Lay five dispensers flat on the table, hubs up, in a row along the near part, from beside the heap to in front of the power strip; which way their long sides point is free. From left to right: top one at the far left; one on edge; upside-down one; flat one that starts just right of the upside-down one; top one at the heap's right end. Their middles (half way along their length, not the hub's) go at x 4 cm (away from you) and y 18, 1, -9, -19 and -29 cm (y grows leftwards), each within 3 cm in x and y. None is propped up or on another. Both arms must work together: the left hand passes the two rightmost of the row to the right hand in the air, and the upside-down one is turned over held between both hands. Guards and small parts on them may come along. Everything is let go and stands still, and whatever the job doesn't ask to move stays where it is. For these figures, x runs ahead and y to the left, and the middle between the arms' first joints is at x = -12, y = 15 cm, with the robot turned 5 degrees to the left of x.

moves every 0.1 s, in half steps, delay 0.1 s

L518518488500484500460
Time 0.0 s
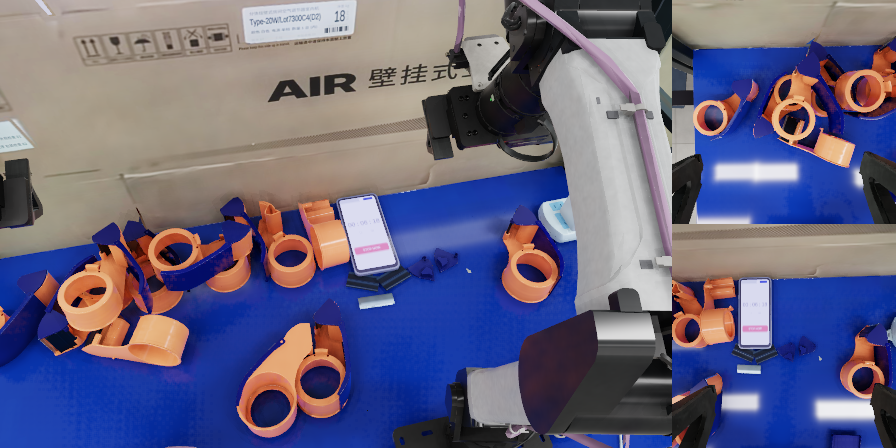C553 R542606361490588546598502519090 L408608335490589545598501519090

L534534475502470499460
L569562452499460496460
L584572438501452494478
L595582433500452493488
L595586433500450488500
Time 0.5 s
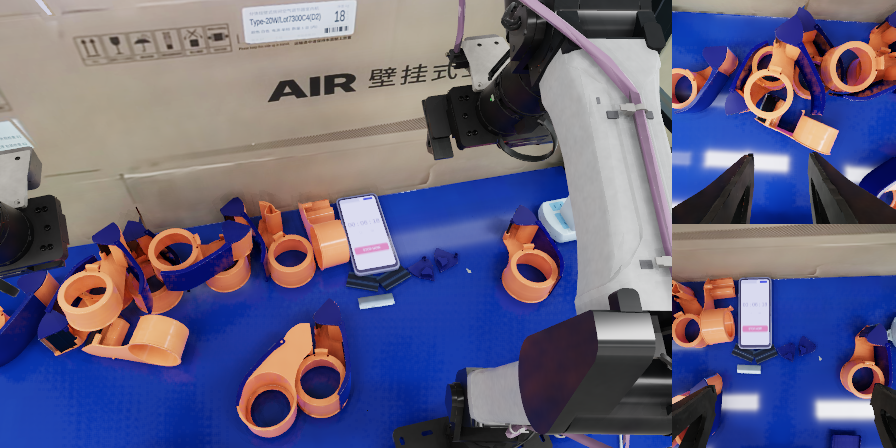C553 R542606361490588547598502519090 L422619327488591540596500528030

L594586439500448488500
L593586442498448487500
L595588445497450488500
L597590447494450487500
L600594442492452488500
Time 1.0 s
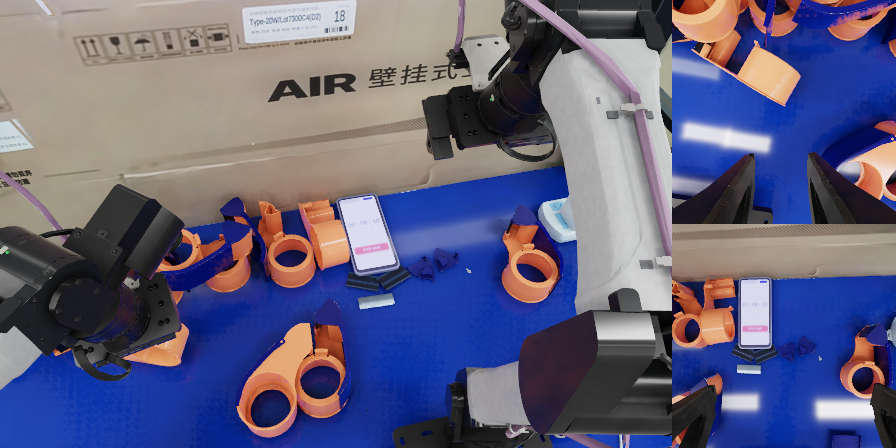C553 R542606361490588547598502519090 L445637315489594533592497538029

L604596440492456488500
L592588440491464494500
L578576444491470494500
L549552458493478500500
L521536467493486504500
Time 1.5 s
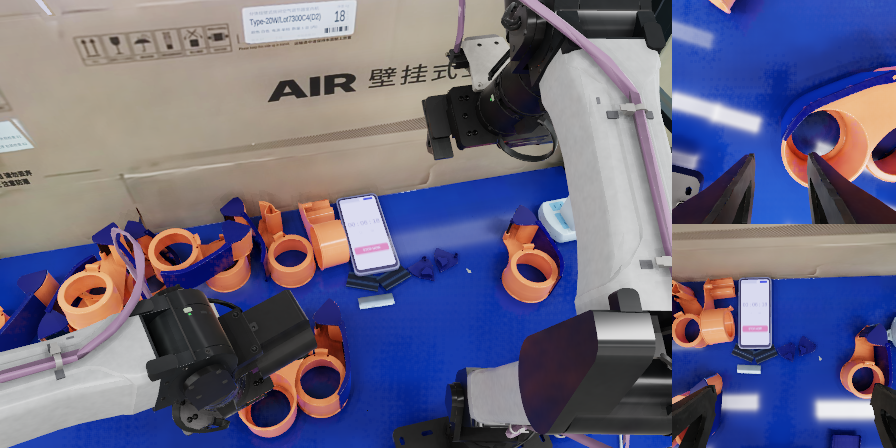C553 R542606361490588547598502519090 L468656301490596524587497549029

L500520478495488508500
L488510486497492507500
L483506489495494508500
L480506491495496508500
L479506490497496509500
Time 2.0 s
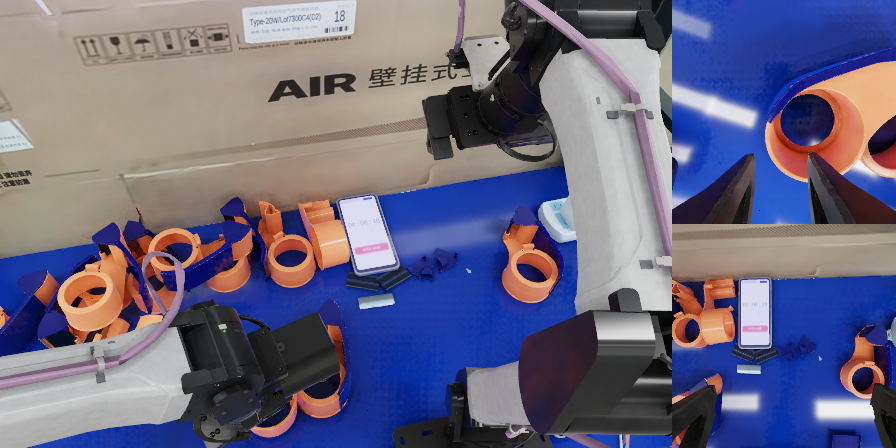C553 R542606361490588547598502519090 L472659299490597523585496553029

L479506490497496509500
L482504490497498509500
L484502494495498508500
L487502494497500507500
L492500495
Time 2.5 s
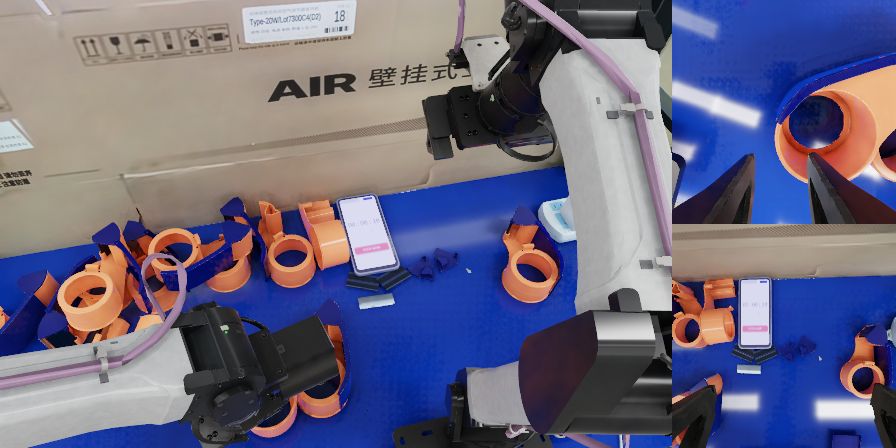C553 R542606361490588547598502519090 L470660298487597522584499554029

L496500498
hold
hold
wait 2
L512518504504500495500
L523536506506500491500
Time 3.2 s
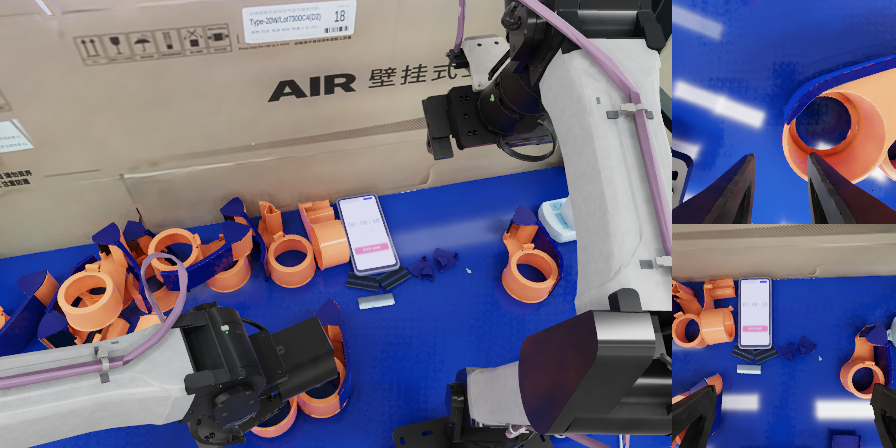C553 R542606361490588547598502519090 L469660298485597521584501554029

L524548508506500491500
L527546511508500490500
L522540519508500490500
L518538524509500492500
L506536520506500494500
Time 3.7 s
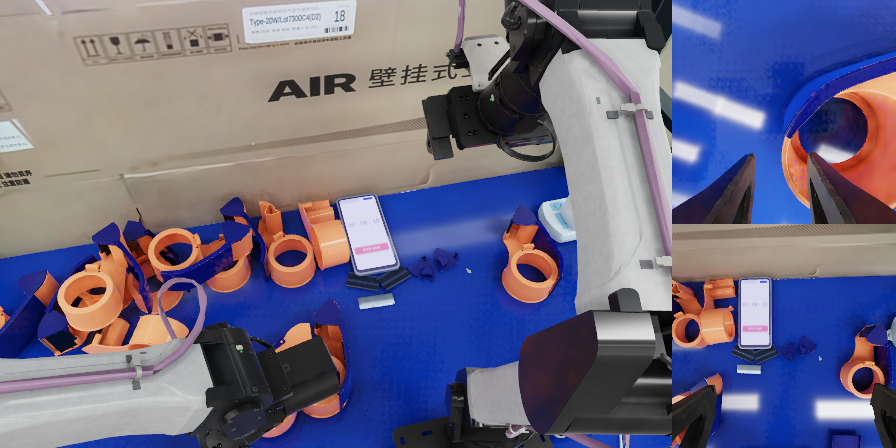C553 R542606361490588547598502519090 L470669297485597521584501554029

L496534517503498498500
L497520514
L506510513
L508502512505504497500
L508500512
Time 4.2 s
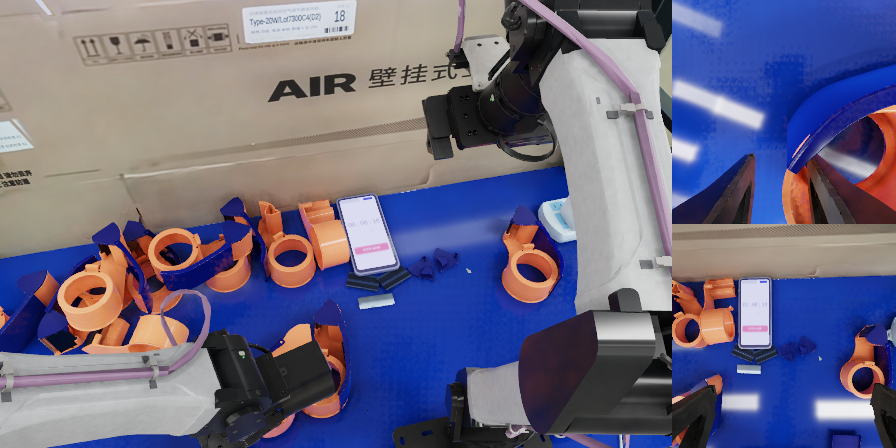C553 R542606361490588547598502519090 L469674298485597521583501555029

L507500510
L505500508
L504500509
L502500506
L501500504
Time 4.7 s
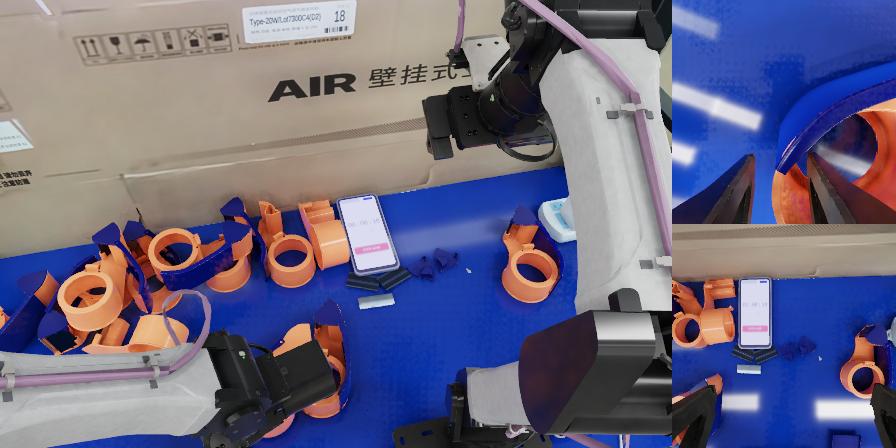C553 R542606361490588547598502519090 L470674299486597522584500554029

hold
hold
hold
hold
R500500500500500500460 L499500498500498500471
R500500500500500500460 L499500498500498500471
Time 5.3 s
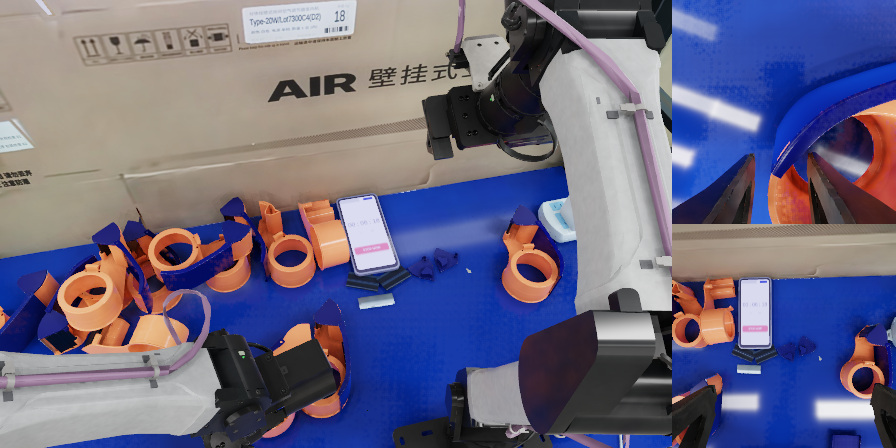C553 R542606361490588547598502519080 L470674300486596523584499554020

R500500500500500500476 L499500498500498500489
L503498498499500498493
L503498498499500498494
L503498498499500498494
hold
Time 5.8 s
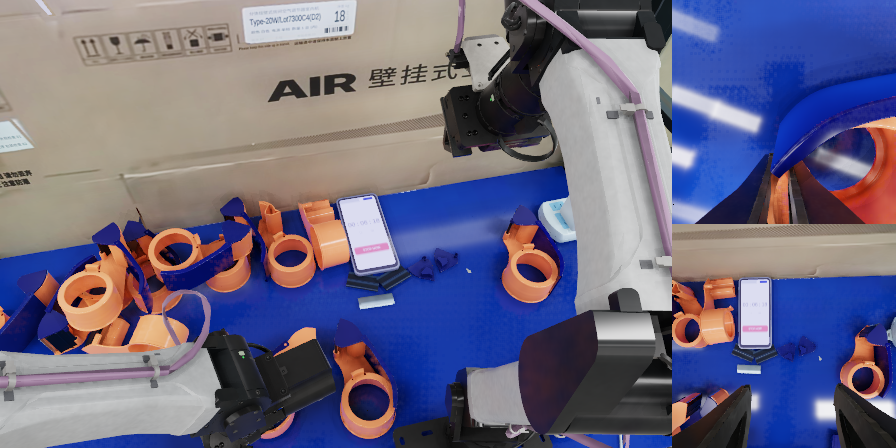C553 R542606361490588547598502519048 L469674300485596523584500554007

hold
L475478502495502503494
L448456505493504507494
L451426506494502506494
L471404502498502504494
L493398500
L496400498499504503494
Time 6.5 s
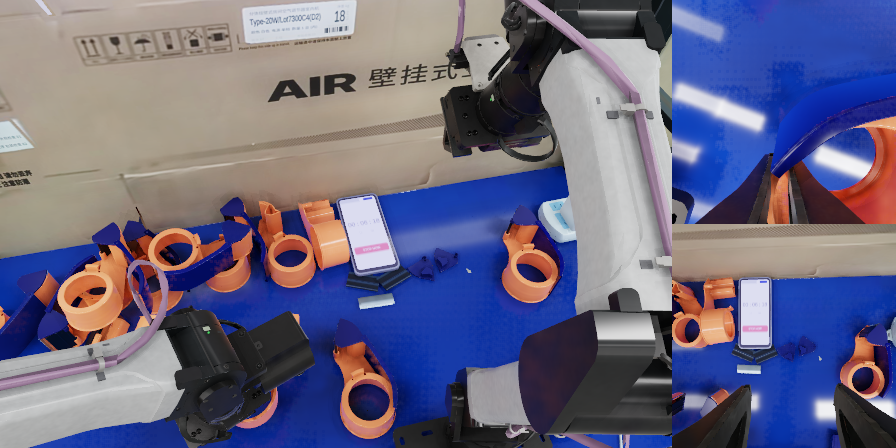C553 R542606361490588547598502519048 L464664301485596522583501555007

R486484530537478509500 L493400497501512502494
R473470561574458519500 L494396499503520498494
R457462552595444524500 L502374506513532487494
R444444539603440526500 L509354513519542478494
R427426516603436526500 L515338516524548470494
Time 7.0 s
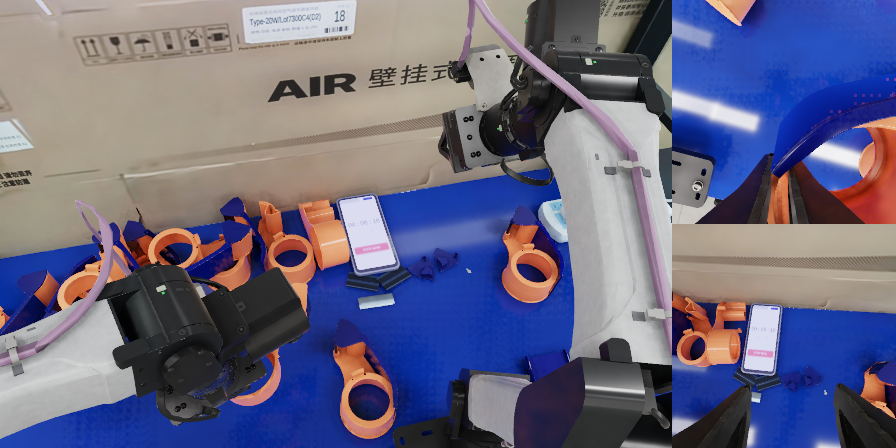C553 R541610364476573564595504532048 L467643303493596527588493547007

R417418497598436527500 L520334516524552468494
R404408474595436529500 L526336514526554466494
R397400455591436529500 L529336512526556466494
R394394433588436529500 L535336513526556464494
R396392417585438528500 L540336514526556464494
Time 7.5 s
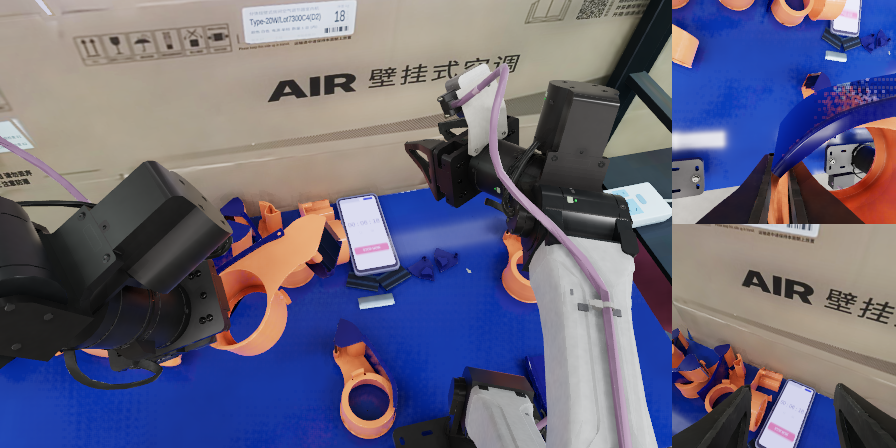C553 R528603360443527578580495560048 L471610307524589539592467519007

R401394402581442529500 L541342516526554464494
R410398394577446526500 L541342516528554463494
R421396387578452528500 L537358516528546465494
R430398381579458530500 L535370513527540468494
R435402368581458533500 L530402514522530476494
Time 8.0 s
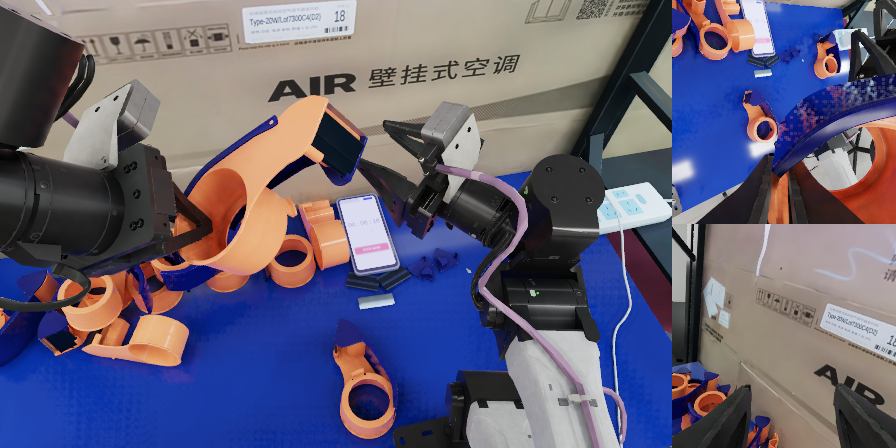C553 R510590342418484555558474577048 L474581312551575543584447493007

R443404361583460536500 L520420516523518480494
R453416369577462538500 L517446511517512486494
R460428380573466538500 L514462507514510488494
R471446404559472536500 L513470506512508490494
R476458420550478532500 L510472505512508490494
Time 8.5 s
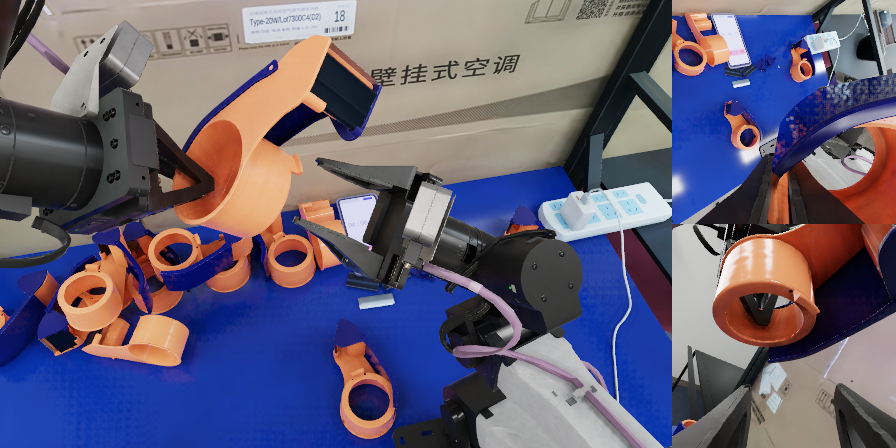C553 R495579316412453509536447577048 L476573314558569543580442485007

R485472443534484523500 L512470507512506490494
R487482461520488516500 L512470507512506490494
R494490483509496511500 L512472507513506491494
R498492494504500507500 L510476508512504492494
R502492503501504504500 L506484506508502495494
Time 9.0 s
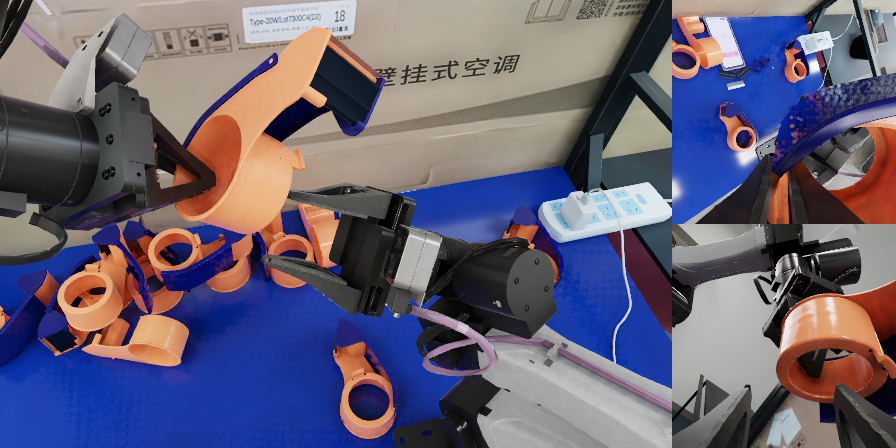C553 R490577306417446487530437572048 L477571314561567543578441481007

R502494506498504504500 L502490503505500497494
R503496508497504502500 L500494500
R503496508495504503500
R502496506
R502496506
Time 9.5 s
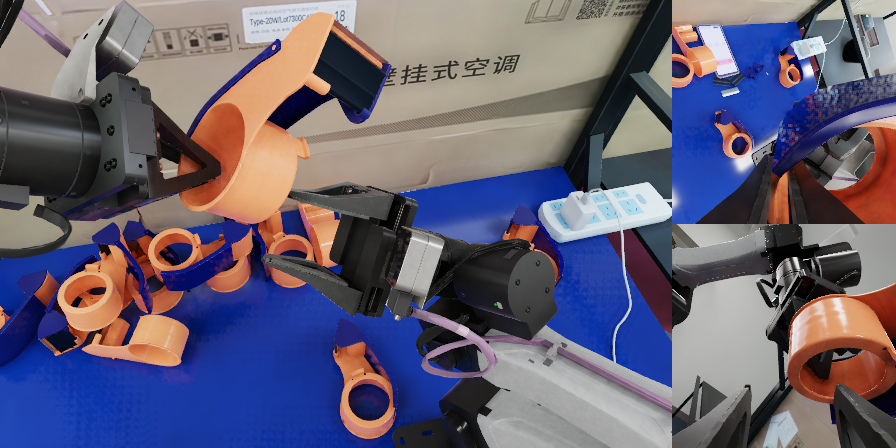C553 R491576306418445488532437571048 L478569315562564544577440479007

hold
hold
hold
hold
hold
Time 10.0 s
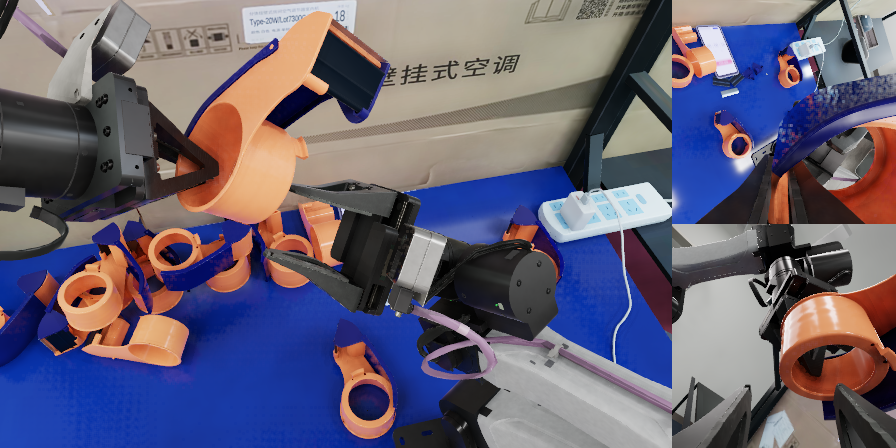C553 R491575307418444489533438571048 L478569315563564545577440479007

hold
hold
R487490506504504502500
R474480512507508503500
R466480517506510501500
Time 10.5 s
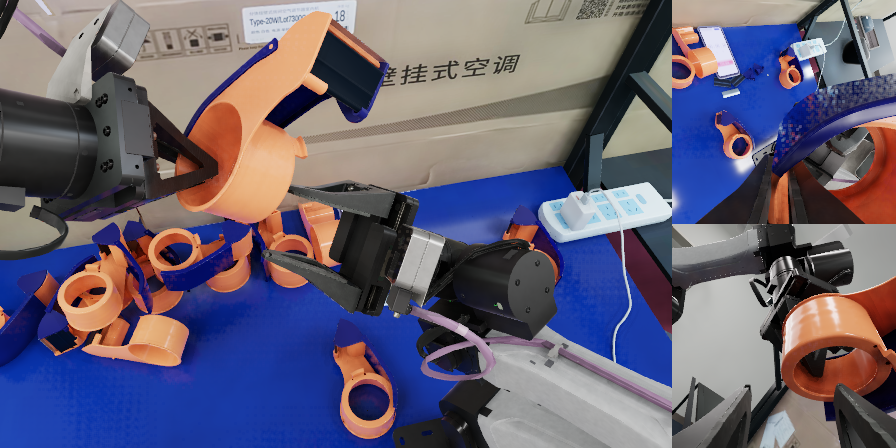C553 R490575306418444489533438571048 L477569315562564545577440479007

R465478520506510501500
R469482515506510501500
R470480510506510501500
R474474505507508503500
R478472503505508504500
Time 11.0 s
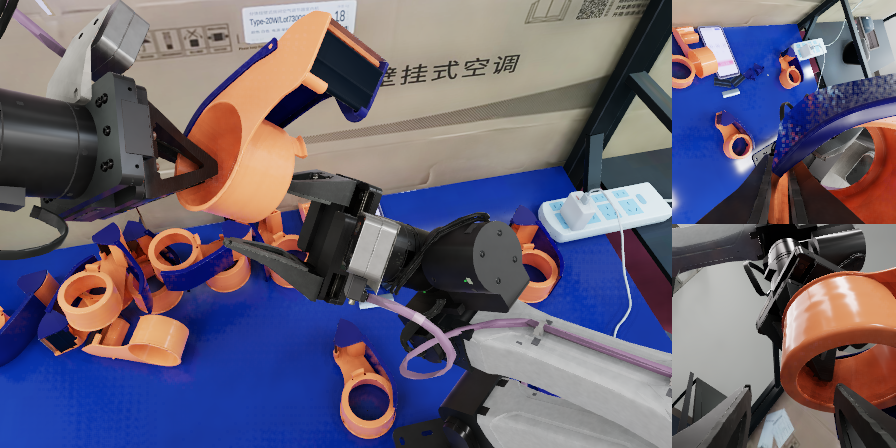C553 R483574309417445491533437570048 L477569315562564545577440479007

R480476499505504504500
R484482494504500502500
R491486497
R496486498
R500488500
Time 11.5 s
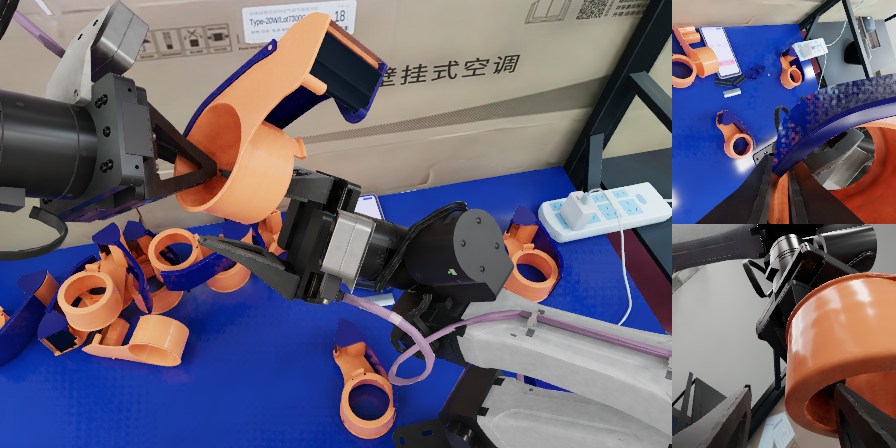C553 R479573308417446491533437570048 L477569315562564545577440480007

R502488499
R502488499
R502488499
R502488499
R502490499
R502494499
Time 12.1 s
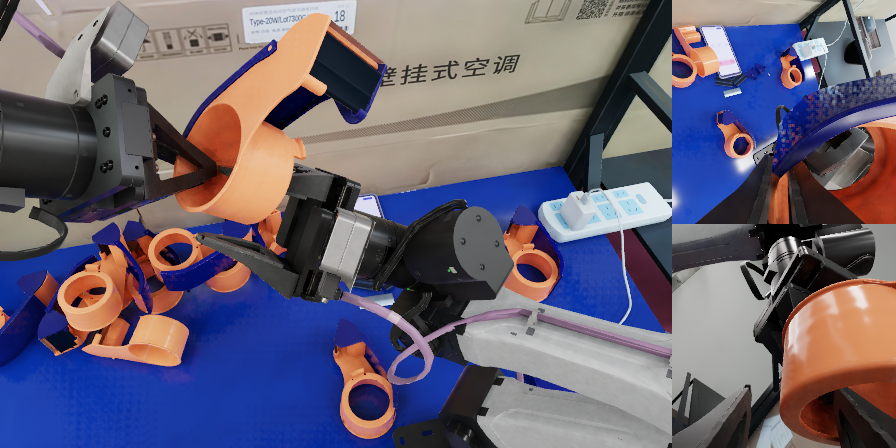C553 R479572308417445491534437569048 L477569315562565545577440480007

hold
hold
hold
R502498496500500500460
R502496492500500500460
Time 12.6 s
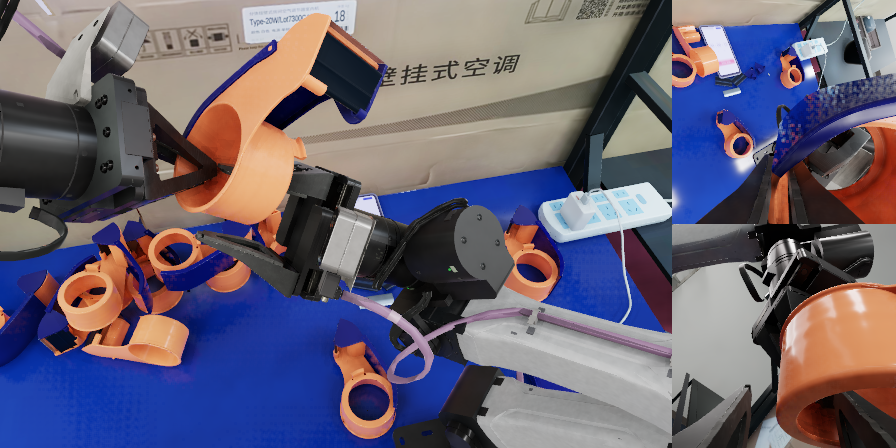C553 R479571308417445491534436569048 L477569315562565545577440480007

R502496492500500500474
R500496493494496499486 L502496503506504501493
R501496494493494500487 L502496503506506501493
R501496494493494500487 L502498503506504501493
R493512497495494482490 L514482503515512486493
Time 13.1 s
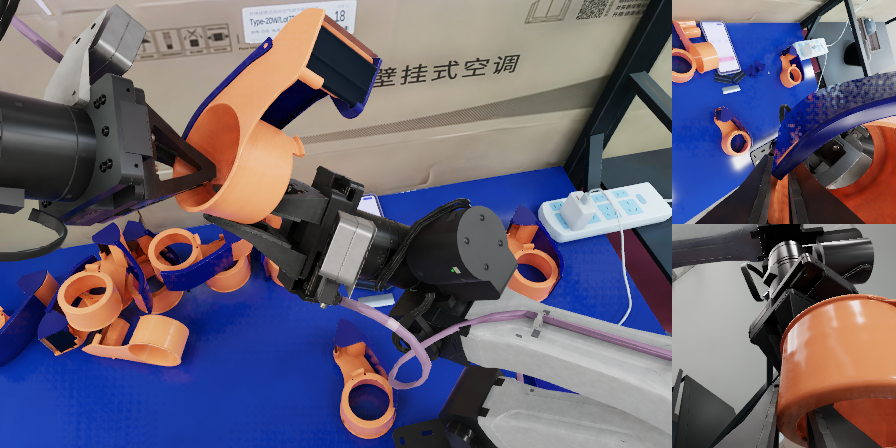C553 R479571307417445491537434565014 L477570315562565545577439483007

R487528499496494464490 L525466505524518468493
R487546499497496447490 L530460502528520451493
R488566496495496434490 L533454500531524442494
R499584496493500419490 L534446497535526429494
R508600495489502407490 L532438494539528417494
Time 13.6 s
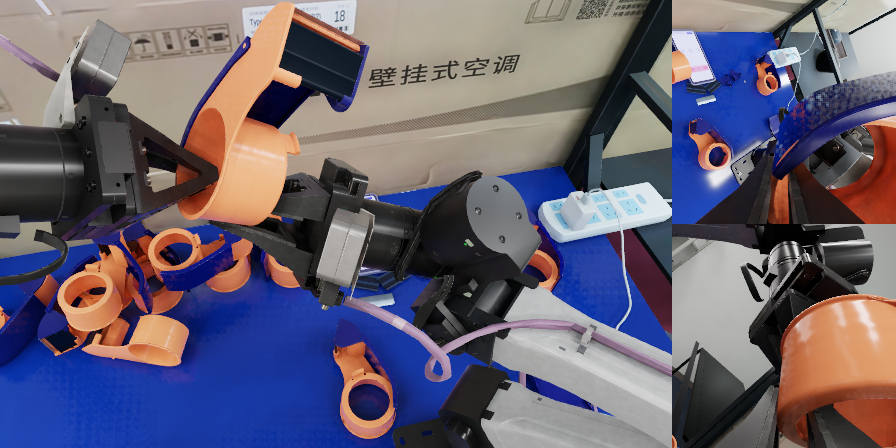C553 R480572307408462492526424559014 L478570315574549546563427475007

R523606495489510392490 L526432485540526404494
R537606495488516383490 L516424477543524398494
R549586494491524377490 L511418469543522391494
R561574494492530371490 L502420463544520381494
R560564497492534374490 L498442468534518380494
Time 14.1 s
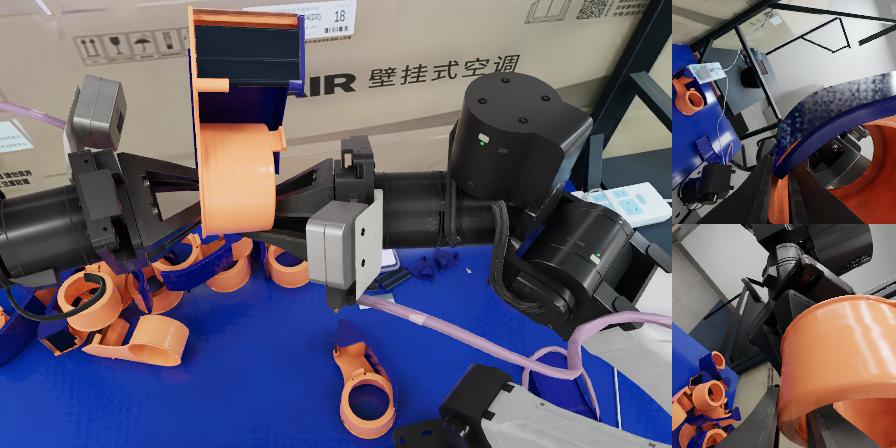C553 R484572306400506500495414550014 L482571313592506540522409463007

R560556497491534380490 L496466472526516378494
R556552494488532398490 L496482476519514387494
R550546496485530419490 L497498481511512400493
R528532491484522446490 L498512487504510421493
R508506487485514469490 L501512494497508444493
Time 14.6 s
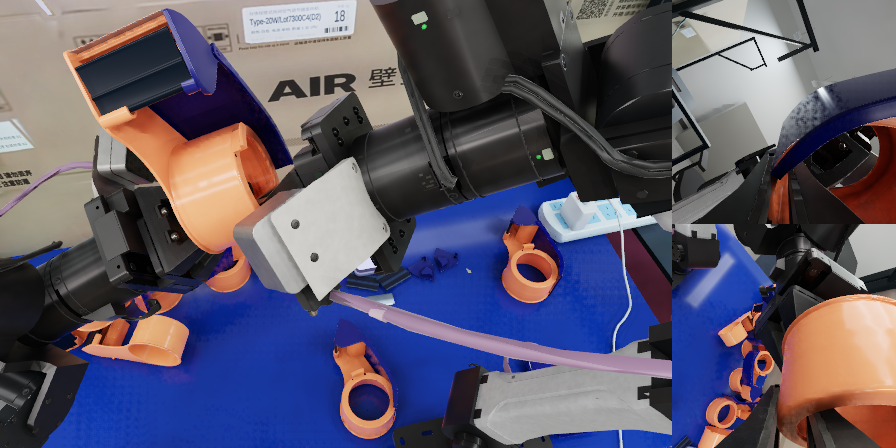C553 R488572303420559512453426548014 L487571311587460530475413458007

R496494491486510490490 L493496497500502467493
R493488493488508503490 L490488499500498481493
R490488492487506509490 L488492500497498488493
R487488492486506512490 L488494503496496491493
R487488492486506512490 L488496503496496491493
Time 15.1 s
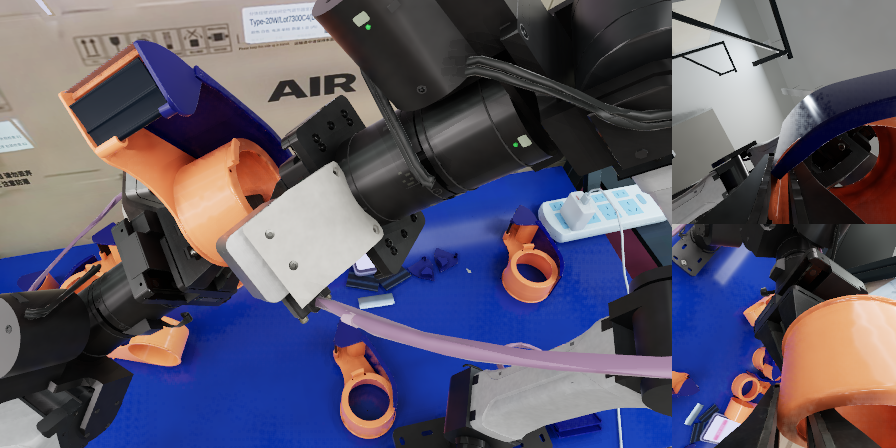C553 R490574303429569514445434550014 L488573311581449527461417459007

R487488492486506512490 L488494503496496491493
R488488493488504510490 L488494503497496492493
R490488495489504509490 L491494504498496494493
R490488495491502508490 L492496503502494496493
R491490494493502507490 L495498503503494498493
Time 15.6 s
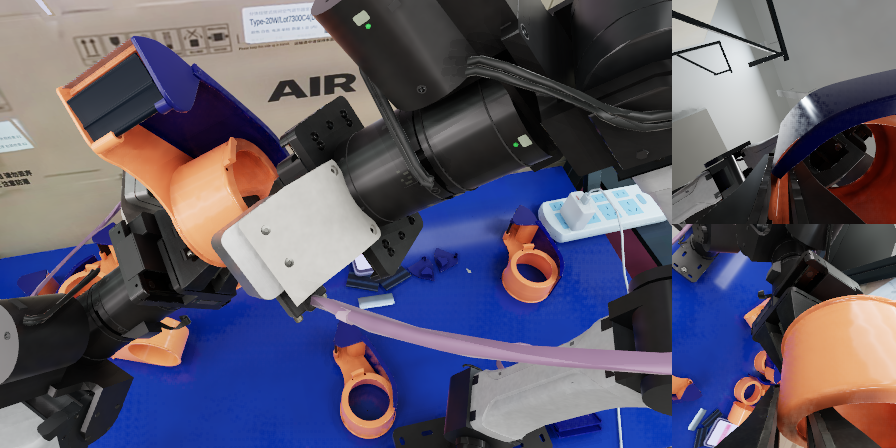C553 R489573302428569513446434553014 L488573310580447527458418462007

R494492494494502506490 L496498505502494499493
R495494496494502506490 L496500505
R496494498496502505490 L499500506
R496494498 L499500506
R496494498 L499500506
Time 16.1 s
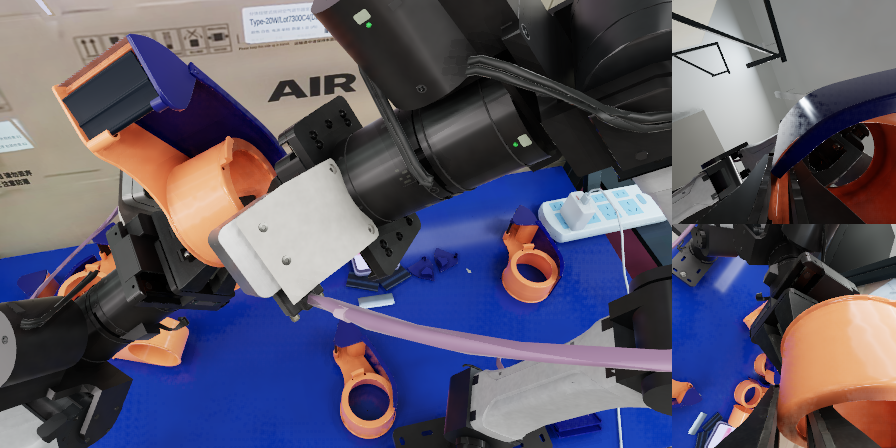C553 R489573302428568512447434554014 L487573310579446528457418462007

R497494499 L499500506
R497496499 L499500506
R497496499 L499500506
R497496499 L499502506
R497496499 L499502506
R497496499 L502502506
L502502506
L501502504
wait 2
L501502504501498502528
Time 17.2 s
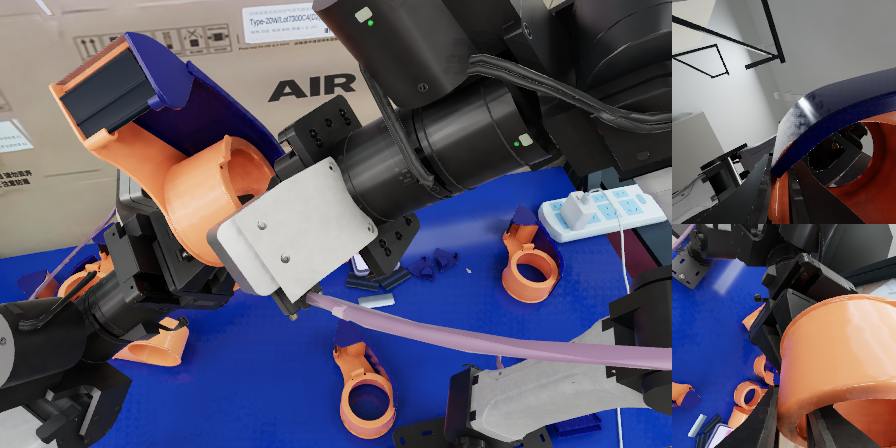C553 R488573302427567512448434554014 L487572310579445528457418461007

L501502504501498502528
R503504501505496497490 L504504499496506501520
R515520505517490486490 L512510490486520500500
R519522507521488484490 L516512487481524500500
R517522508522488483490 L515512490481524500500
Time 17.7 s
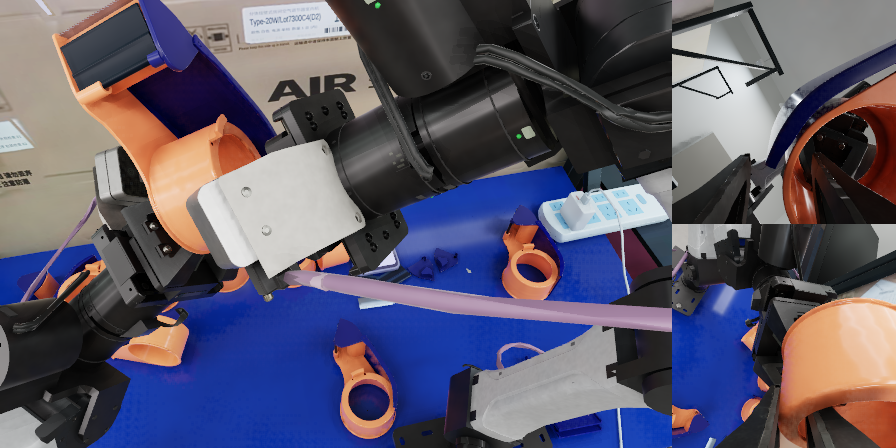C553 R486569301423562510457437564013 L485570311575442532463423448034

R516522506521488484490 L491524472484528501500
R513516506520488487490 L466534455486532500500
R507510507518490491490 L455552472484518501500
R503506505516492495490 L457552485484508501500
R499502503511492498490 L491574508478492517500
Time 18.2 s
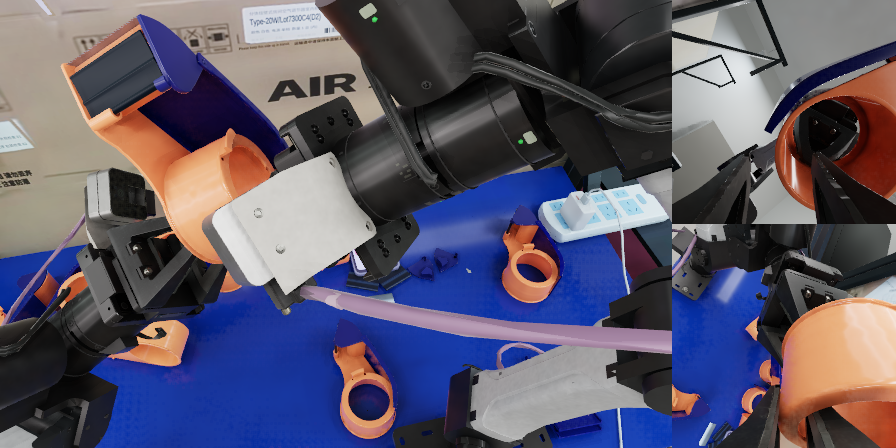C553 R488572301426567511451436559013 L480576309578445530462421452034

R497500502507494500490 L515600531471478533500
L529612526477472546500
L529618526482466553500
L526618526489464564500
L522612519498464573500
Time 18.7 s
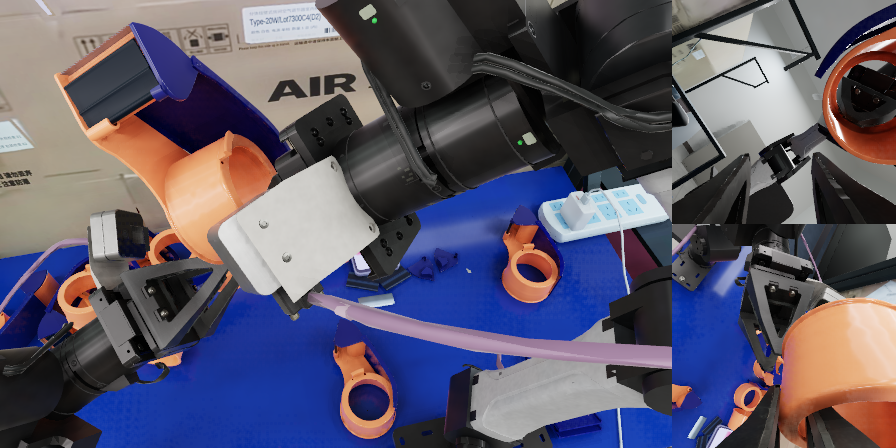C553 R489572302427567512448434554013 L482589307583461539485415449034

R515530523492524488490 L519608511508470586500
R533560548486548475490 L521612503513478594500
R554594575480576465490 L523618502517488599500
R569614591478594459490 L522618500521498601500
R577626593475606459490 L519612504524508599500
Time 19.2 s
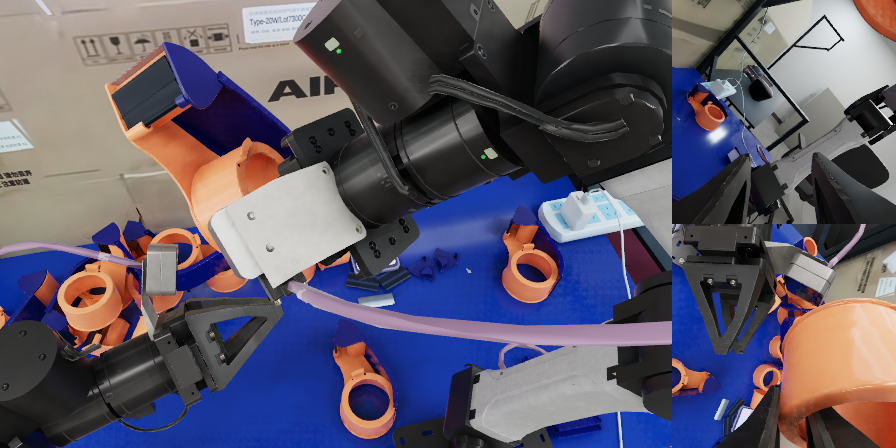C553 R491582308438576521454444569013 L488605304589500545531427439034

R581626591475612459490 L516602499526516595500
R581626583472616461490 L516592495527526590500
R581626576470620465490 L515582490528534587500
R581622562466622470490 L514578493529540584500
R581614547466624474490 L512574492528544580500
